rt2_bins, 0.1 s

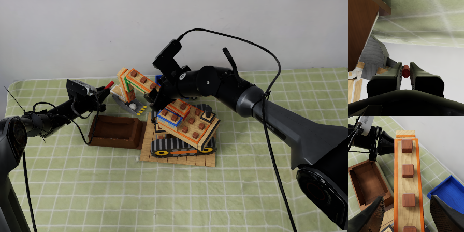R 433 79 184, 42 64 -64, 84 -55 1, 54. L 538 271 53, 77 -55 -33, 54 83 -14, 12. Camera 13 -3 711, 54 5 -84, 1 -100 -5

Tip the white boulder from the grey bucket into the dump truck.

0 128 128 128 128 128 128 116 128 128 128 128 128 128 238
